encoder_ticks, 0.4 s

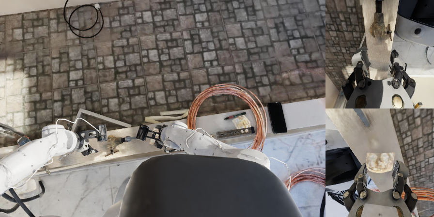R joints -42 -85 -7 -50 -48 -11 35, 323 57 30, 8 33 -94, 98 -22 1, 78. L joints 60 -23 -20 -92 64 -31 -19, 268 336 131, 8 -29 -95, -97 -26 0, 60. Camera 176 25 1194, 24 1 -97, 5 -100 0
1571,1077,1974,1474,1498,1925,2449,78,2729,1787,1822,1005,2773,1697,1829,60

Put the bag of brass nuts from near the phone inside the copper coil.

1561,1046,1969,1533,1493,1912,2425,79,2729,1787,1822,1005,2773,1697,1829,61
